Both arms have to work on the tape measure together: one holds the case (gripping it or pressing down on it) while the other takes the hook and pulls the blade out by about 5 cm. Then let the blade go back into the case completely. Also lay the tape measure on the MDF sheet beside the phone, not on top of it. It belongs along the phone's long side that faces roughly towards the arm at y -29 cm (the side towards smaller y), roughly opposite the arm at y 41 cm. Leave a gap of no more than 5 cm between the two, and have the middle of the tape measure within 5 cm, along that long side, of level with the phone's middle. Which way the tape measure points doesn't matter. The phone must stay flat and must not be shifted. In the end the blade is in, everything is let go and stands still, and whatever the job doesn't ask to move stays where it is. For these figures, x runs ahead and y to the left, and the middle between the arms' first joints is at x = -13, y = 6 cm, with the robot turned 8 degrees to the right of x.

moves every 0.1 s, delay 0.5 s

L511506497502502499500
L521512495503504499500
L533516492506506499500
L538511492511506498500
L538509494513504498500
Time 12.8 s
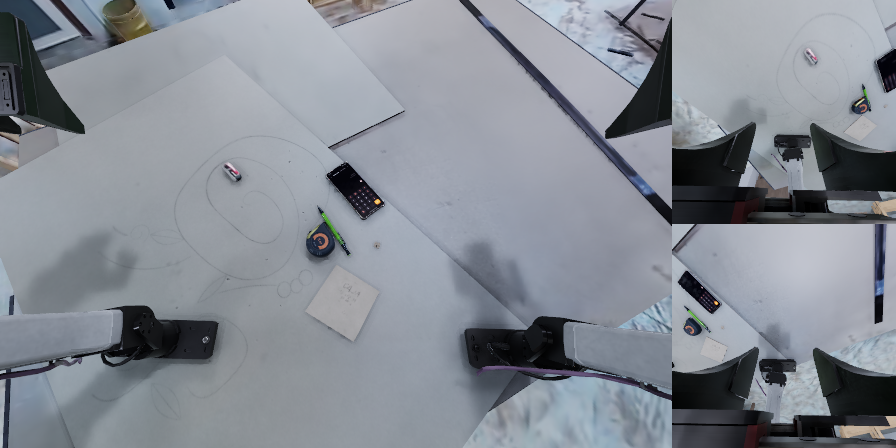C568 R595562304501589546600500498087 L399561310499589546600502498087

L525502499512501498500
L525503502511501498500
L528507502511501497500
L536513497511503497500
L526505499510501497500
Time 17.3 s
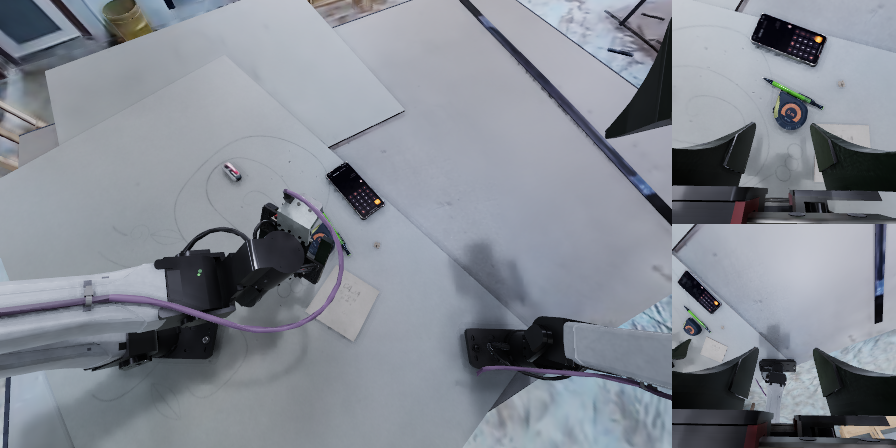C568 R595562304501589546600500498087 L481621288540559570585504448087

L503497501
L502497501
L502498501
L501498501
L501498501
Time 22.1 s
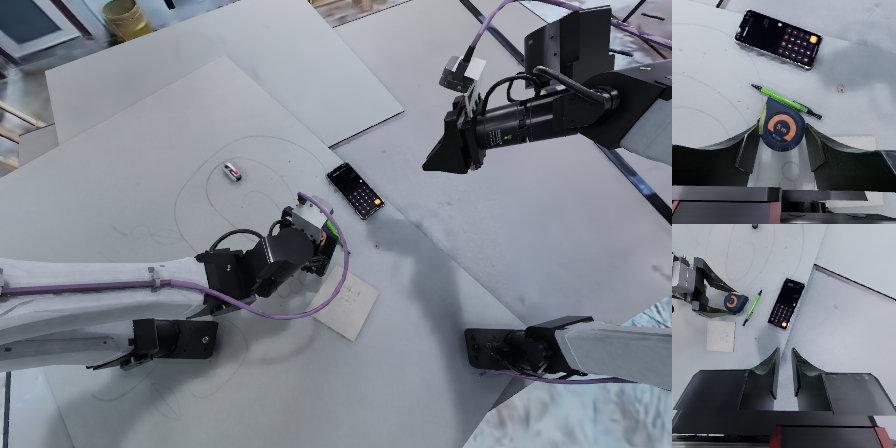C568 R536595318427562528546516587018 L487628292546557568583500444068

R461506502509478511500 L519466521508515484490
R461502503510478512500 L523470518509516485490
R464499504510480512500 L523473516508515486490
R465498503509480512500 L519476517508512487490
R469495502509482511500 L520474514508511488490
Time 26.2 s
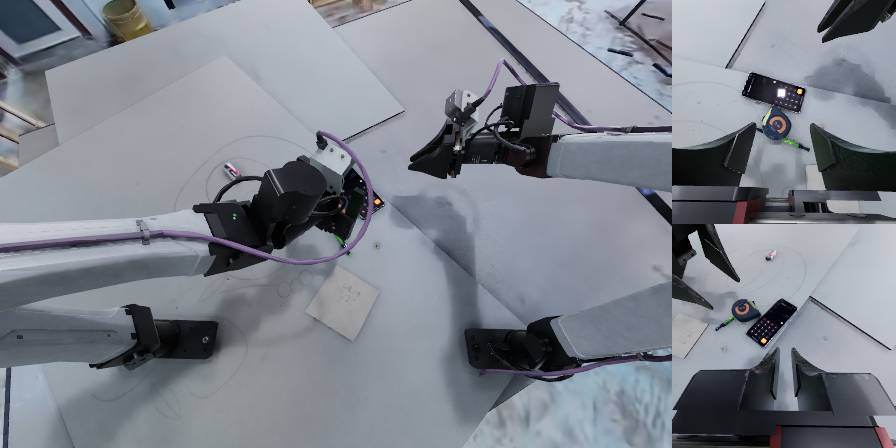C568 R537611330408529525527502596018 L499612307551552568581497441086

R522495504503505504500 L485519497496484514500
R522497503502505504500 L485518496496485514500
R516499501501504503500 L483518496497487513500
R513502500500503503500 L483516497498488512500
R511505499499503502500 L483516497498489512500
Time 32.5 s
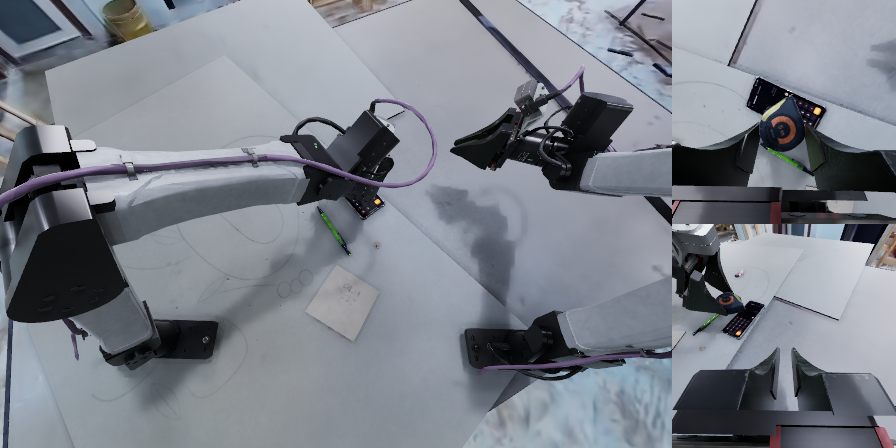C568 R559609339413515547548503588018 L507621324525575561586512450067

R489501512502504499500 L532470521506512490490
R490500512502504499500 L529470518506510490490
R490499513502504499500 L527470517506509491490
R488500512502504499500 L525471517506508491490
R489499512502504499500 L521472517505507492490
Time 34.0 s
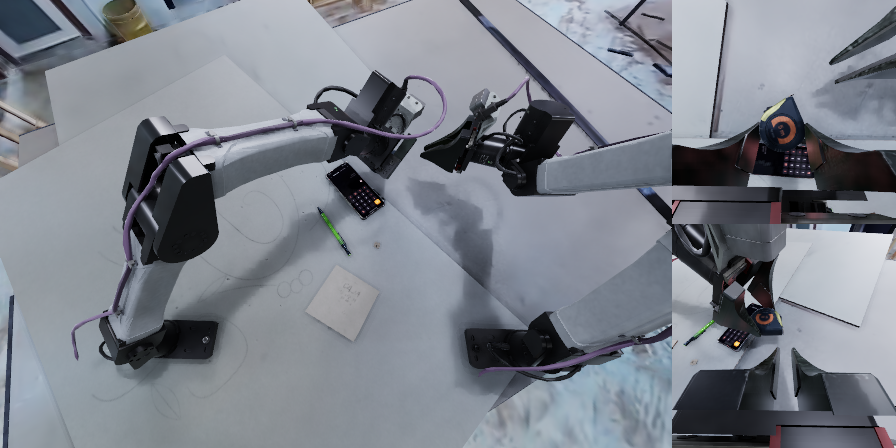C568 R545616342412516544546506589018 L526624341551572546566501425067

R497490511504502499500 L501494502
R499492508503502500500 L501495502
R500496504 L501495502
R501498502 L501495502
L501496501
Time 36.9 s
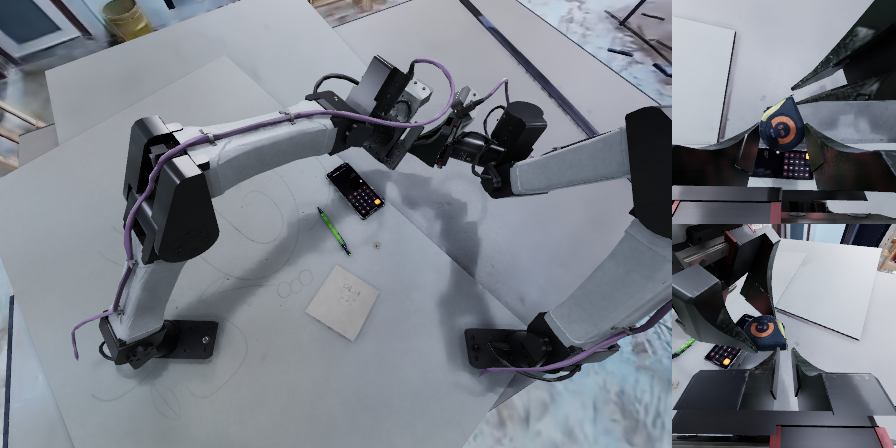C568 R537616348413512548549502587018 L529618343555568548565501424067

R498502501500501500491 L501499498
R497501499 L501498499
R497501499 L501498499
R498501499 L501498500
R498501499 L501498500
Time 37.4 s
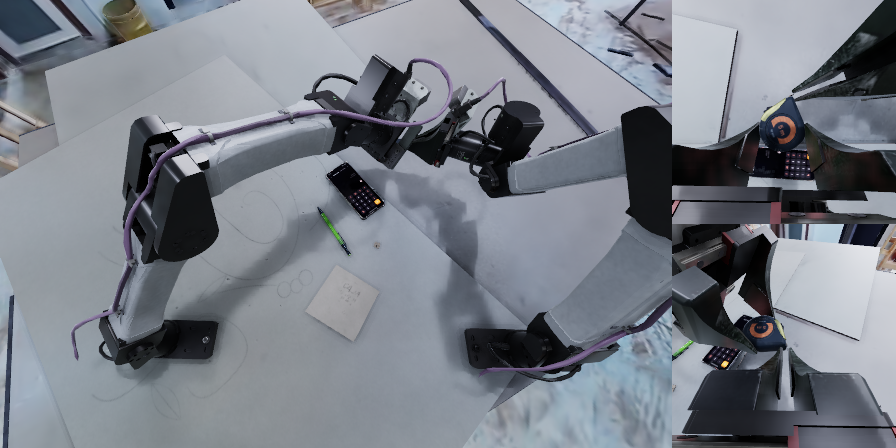C568 R536617349414512550551502586005 L528618344555568549566501425067

R498501499 L501498499
R500501501 L501498499
R503500503 L501498499
R506500508 L502498499
R510500512 L502498499
R515501517 L502498499
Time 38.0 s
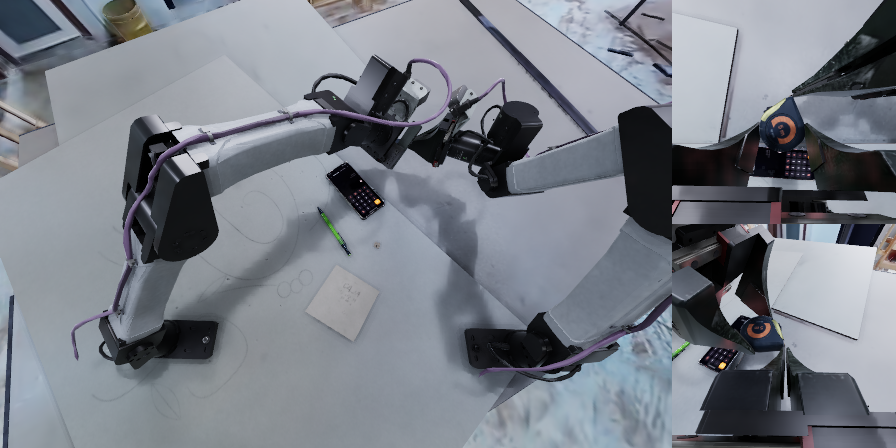C568 R536617349415512551551502586001 L528618344555568549566501425067

R517501517 L504498497
R518501515 L505499495
R517502512 L505499495
R516502510 L505499496
R516503509 L505500496
R515503508 L505500496
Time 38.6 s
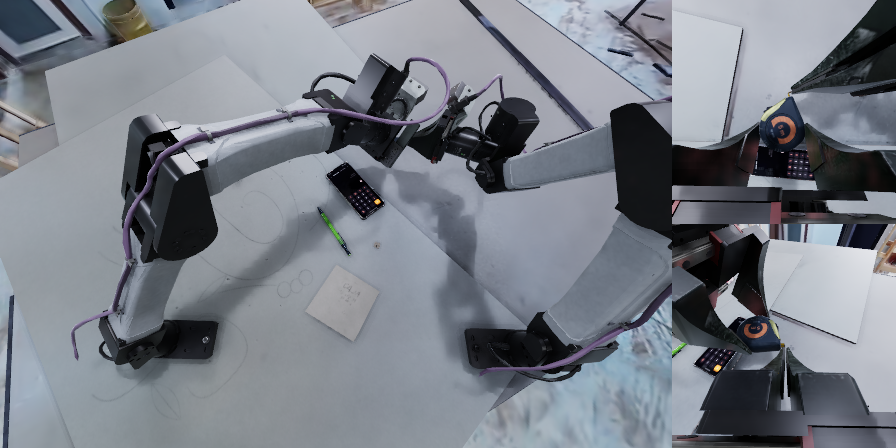C568 R536617352414511550550501587001 L527618345553568550567502426067

R515503508 L504500496
R514503508 L504500497
R514503507 L504500497
R512503504 L503500497
R510503502 L503500497
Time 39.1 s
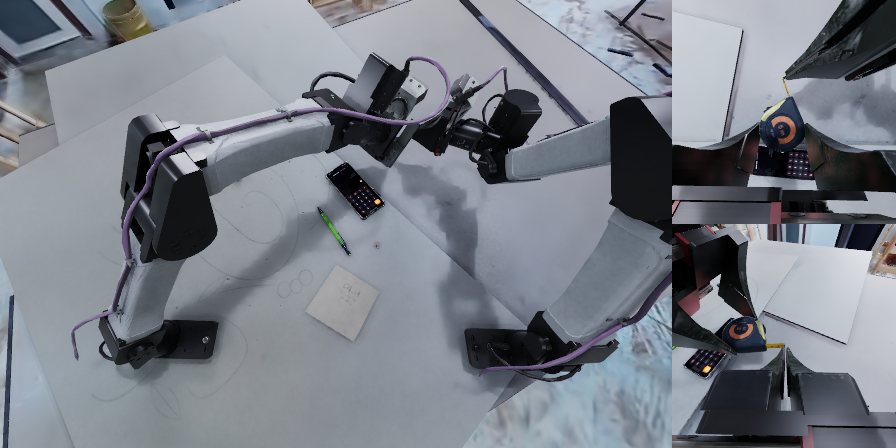C568 R539616357414510550551501586001 L527618345554568550567502426067

R509503500 L503500498
R508503500 L502499498
R508503500 L502500498
R508503500 L502500498
R507503500 L502500499
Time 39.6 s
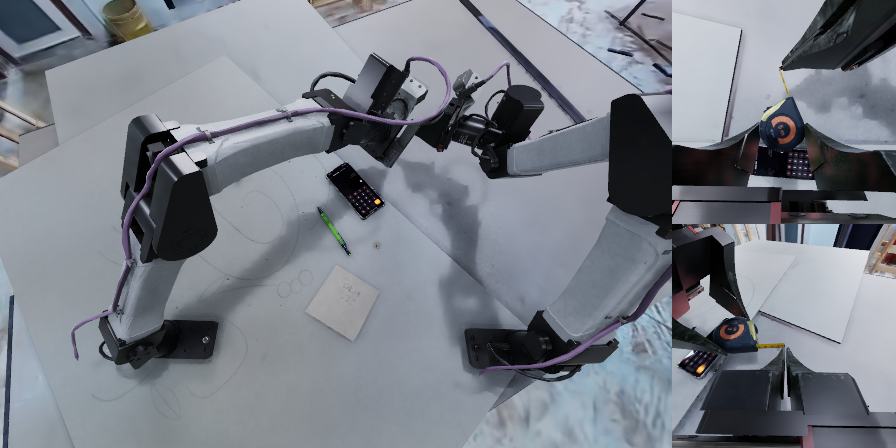C568 R541616360414510551551502586001 L527618345554568550566502425067

R504503498
R501503497 L499500502
R499503497 L498500503
R499503498 L498500503
R499503499 L499500503
R500502499 L499500503
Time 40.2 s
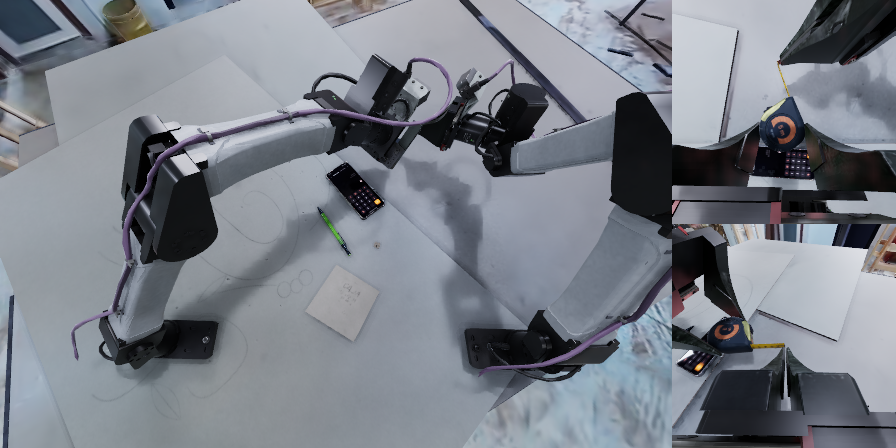C568 R543616361415511551551502586001 L528618344555568549566501425067

R500502499 L499499503
R500502499 L499499503
R500502500 L499499503
L499499503
L499499503
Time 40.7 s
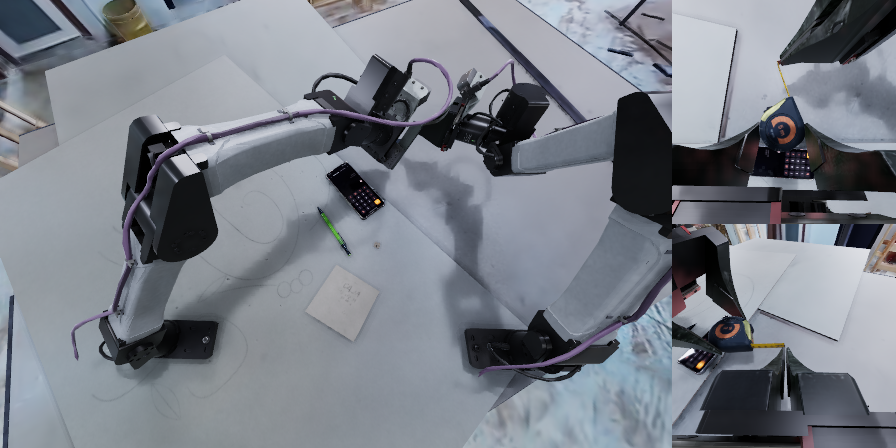C568 R543617360414511550550502586001 L528618343555568548566500424067

L499499503
L499499503
R498501496 L499499502
R496501492 L499499502
R493501487 L499499502
R491501481 L499499502
R489499478 L500498504
R489496479 L501496506503499498490
R491496483 L502495506503499498490
R492496486501503500499 L502496506503499498490
R495496490501504500499 L502496506503499498490
R497496493501504500499 L502496506503499498490
R500497495501504500514 L502496505502499498490
R502498496500504499508 L502497503
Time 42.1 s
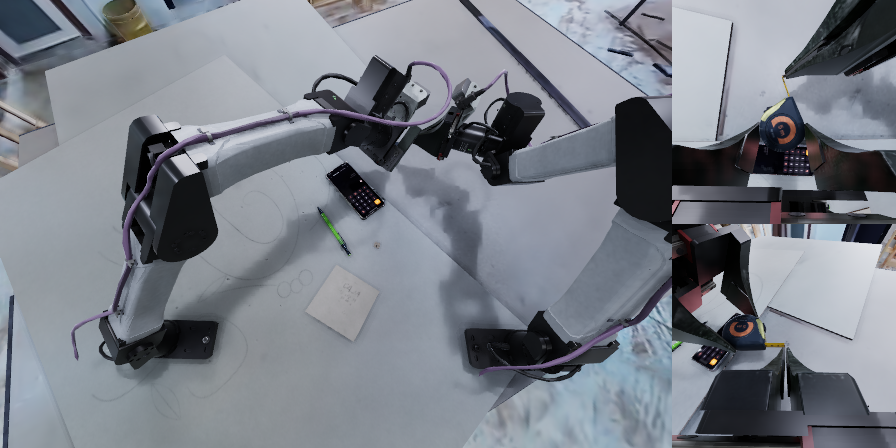C568 R539618353413512547548504588001 L527619342554570546565500424067

R506499494500504499505 L501499502
R510495493501503500500 L496505497498500502490
R518491489502503500500 L491511494496499505490
R525487485504502500500 L489513493495499506490
R535477482505502500512 L489512493495499506490
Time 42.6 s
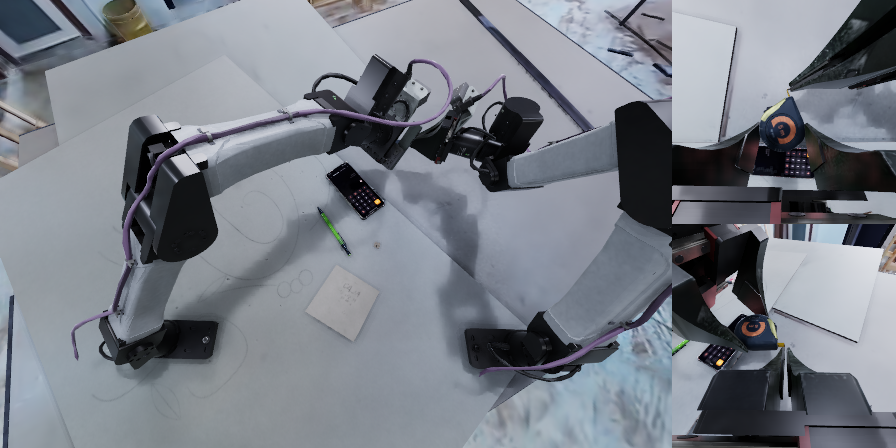C568 R538618351413511547548503588007 L528617344556567549565501424067

R538468479507500500512 L490512493495499506490
R531466479508499500509 L491511494496499505490
R524464478507497500511 L493508496497499504490
R521465477505496500510 L495505498
R513472481504496500507 L496511498499501501490
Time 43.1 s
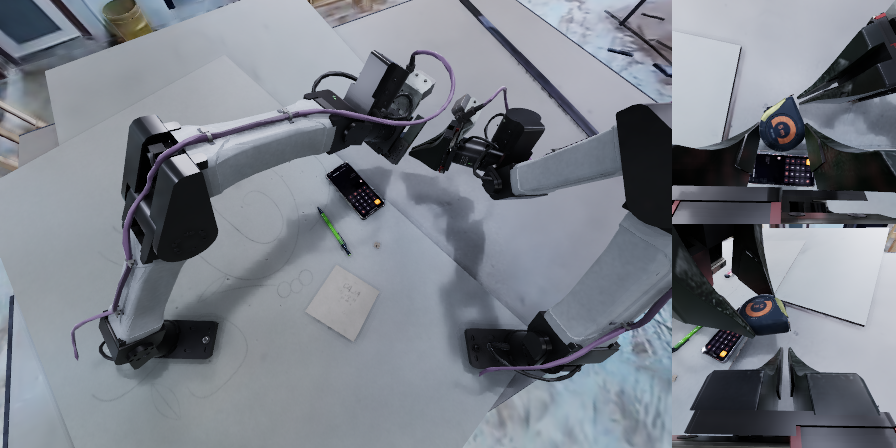C568 R542622347414515549551508586009 L531615346559563551565501424067

R507479486504497500500 L496517499500502501490
R500489489503497500500 L497529499500505500490
R499493490 L498533500501506499490
R499492491503498500500 L502530502502507498490
R500491492503499500500 L504519504503506497490
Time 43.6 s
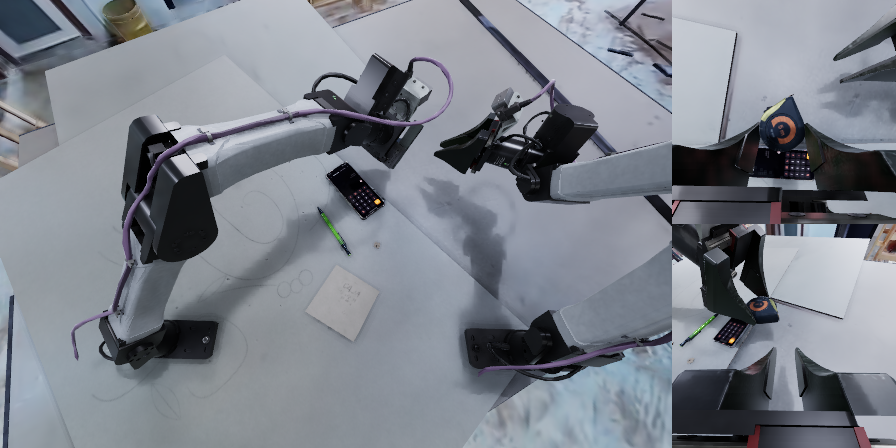C568 R555613342415513552553505585029 L528618344556567548565500424067

R500490494504499500500 L505518506503504497490
R501489498504500499500 L503523506502503498490
R501493500503500499500 L500528505
R501497501 L499531504
L498533504
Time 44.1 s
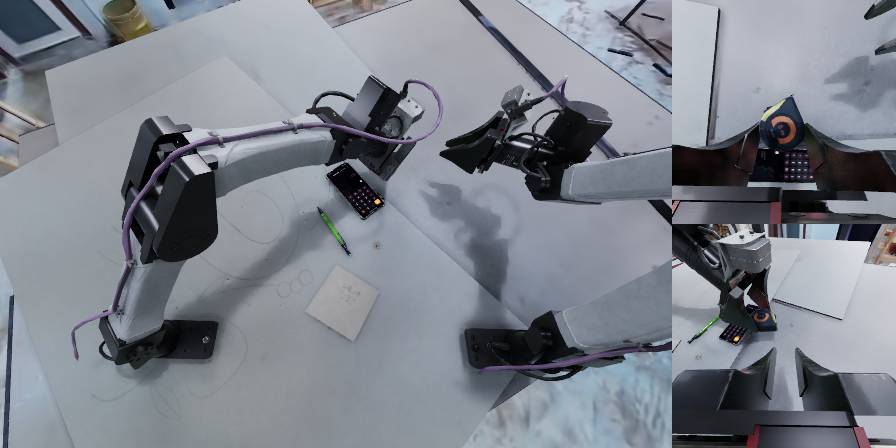C568 R556611340414513550551506586029 L527626341556570544562500421067

L498534504
L497537503
L497540503
L496542502
L496540502499502502490
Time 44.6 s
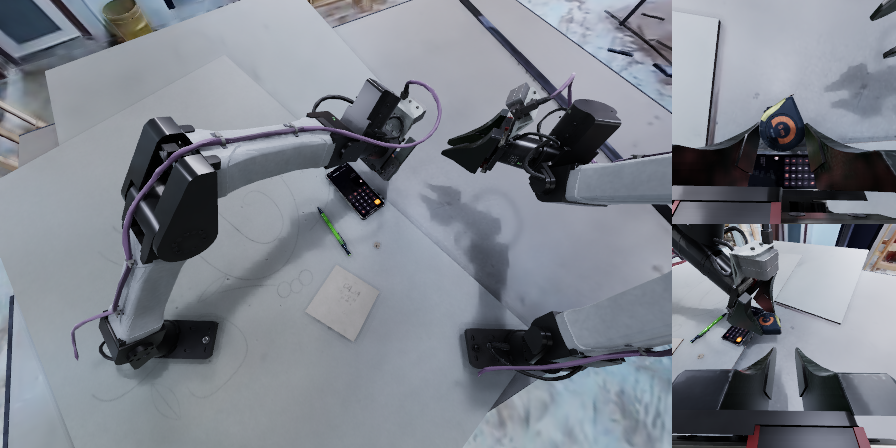C568 R556608339414512550550502586029 L529626342559567545561500420067

L496537502499502502490
L496535502499502502490
L497533503
L496533502498501502490
L495531501498501503490
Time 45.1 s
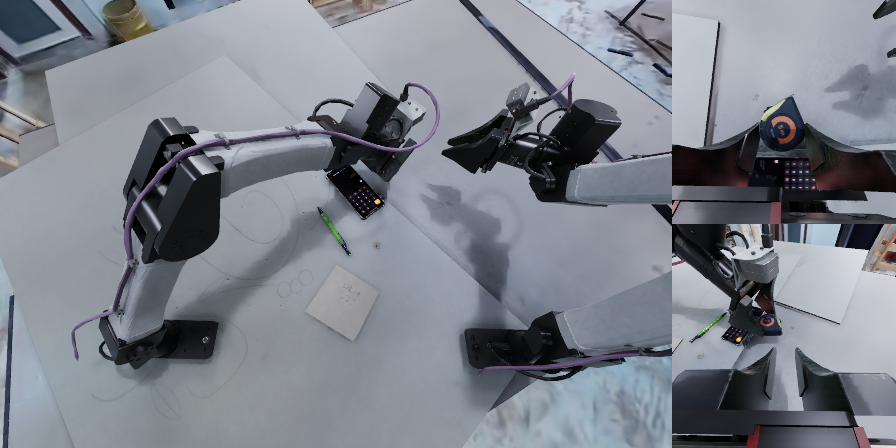C568 R556608339414512550550502586029 L529627342560566546560500420067

L494522501498500502490
L497507502
L499500502
hold
hold
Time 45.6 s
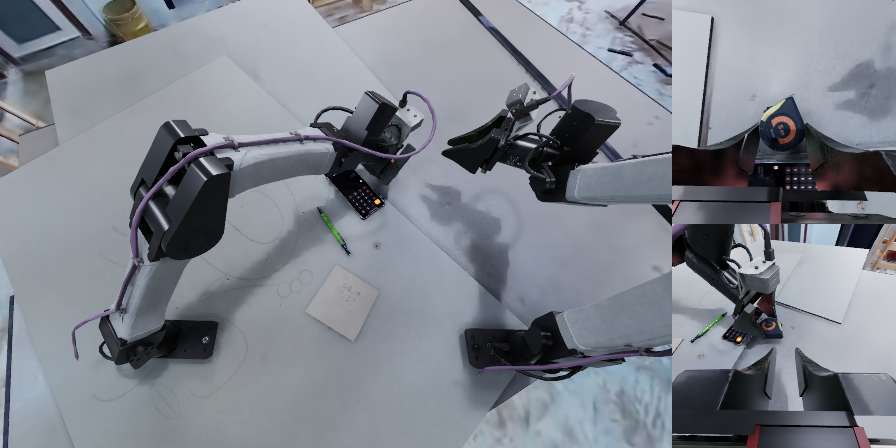C568 R556609339414512550550503586029 L529633342560566545559501420067

hold
L500500500500500501518
L500500500500500501518
L500500500500500501517
hold
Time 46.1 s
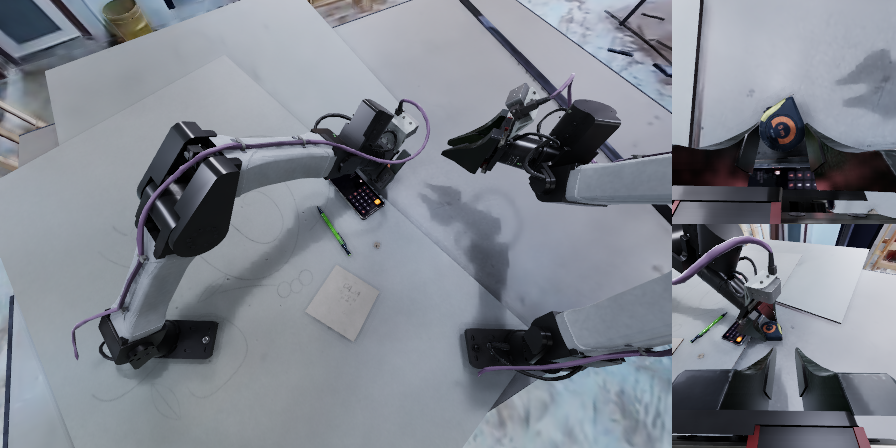C568 R556609339414512550550503586029 L528636342560567544559500419067

L499495499
L499489499
L497476498
L495464496
L489451492
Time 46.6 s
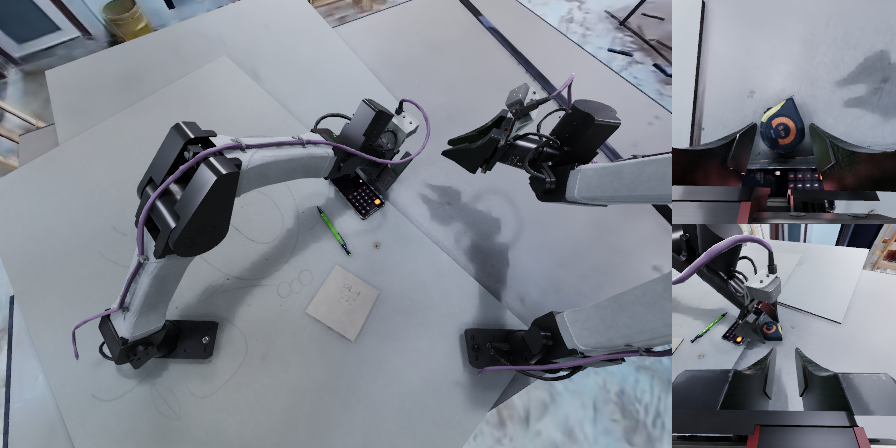C568 R556609339414512550550503586029 L528636342560566544559500419084

L484437489
L481429487
L478433485
L480457486
L484481488
L488496489497500503500
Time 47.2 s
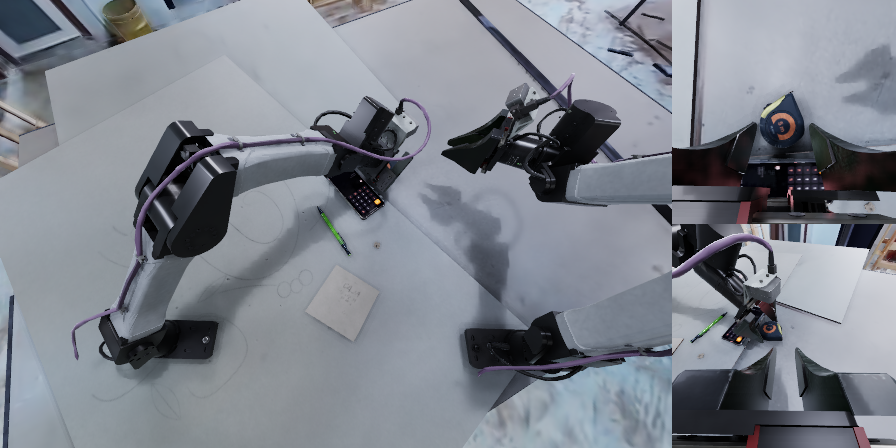C568 R556609339414512550550503586029 L527634341558569543559500419084

L489499490496500503500
L491495491497500502500
L493490494
L496488496
L499488498
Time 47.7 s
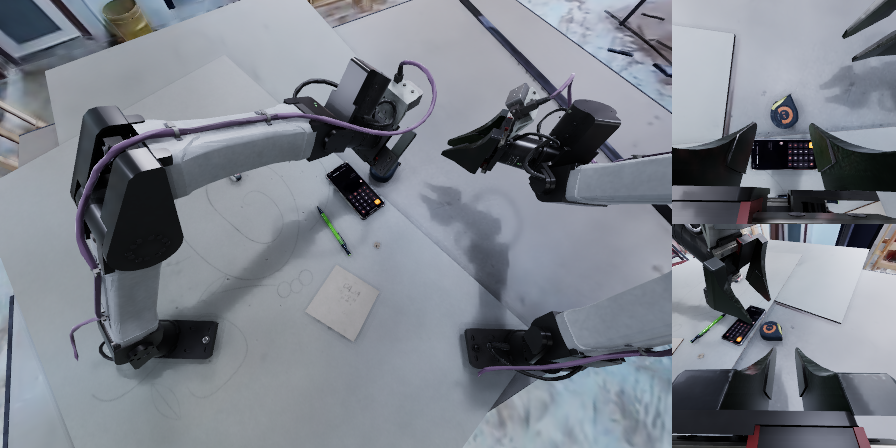C568 R556609339414512550550503586029 L524616340561564546559501420084

L501493499
L501500499
L501504500
L501504500
L500504500
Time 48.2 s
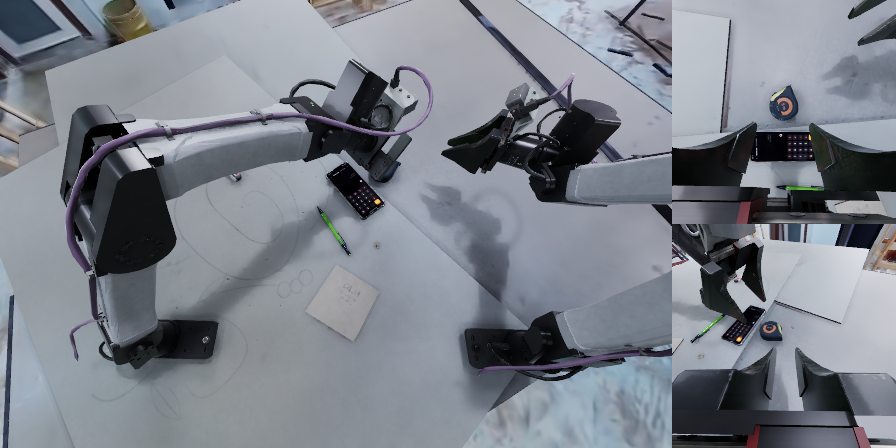C568 R556609339414512550550503586029 L521616338559568544559501420084

L500504500
L500504500
L500503500
L501503500
L501503501
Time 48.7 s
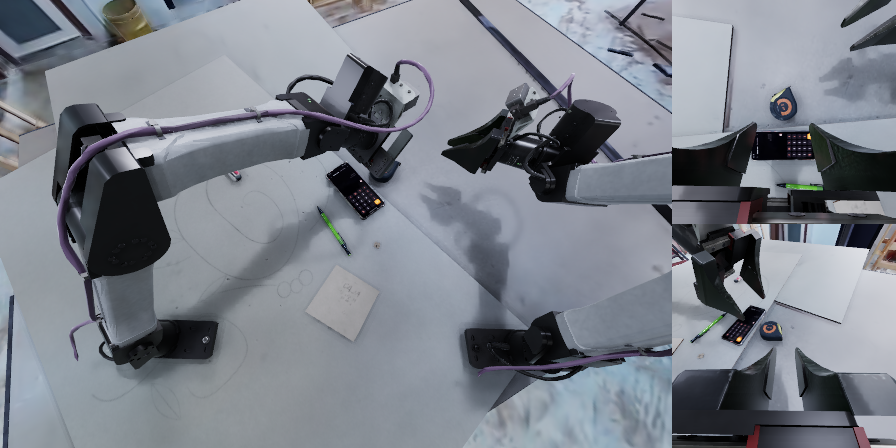C568 R556609339414512550550503586029 L521614337560567544559500419084

L501503501
L501503500
L501502501
L500502501
L501502500
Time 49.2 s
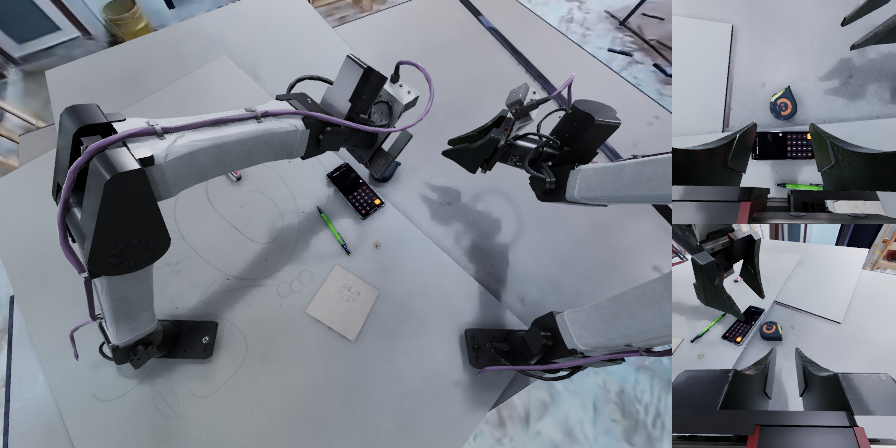C568 R556609339414512550550503586029 L521614337560567544559500419084

L501502501
L501502501
L500502500
L500502500
L500502500
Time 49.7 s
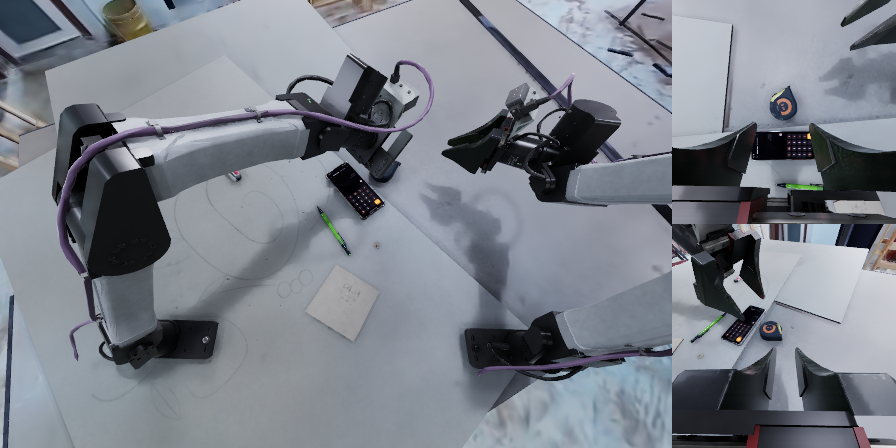C568 R556609339414512550550503586029 L521614337560567544559500419084

L500502500
done
